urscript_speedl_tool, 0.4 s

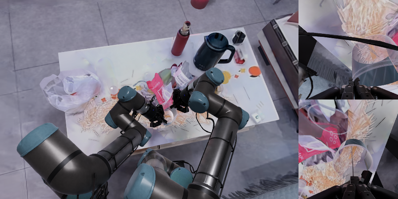R 207 1006 309, -38 92 -14, 36 1 -93, 1. L 174 1088 250, 67 71 -23, 34 -1 94, 4. Camera 1236, 8 94 32, 100 -9 0

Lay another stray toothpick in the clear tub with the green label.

speedl(in_tool([0.057, 0.000, 0.114, 0.00, 0.00, -0.01]), a=5) # right
rq_move(255) # right
speedl(in_tool([0.000, 0.000, 0.000, 0.00, 0.00, 0.00]), a=5) # left
rq_move(254) # left
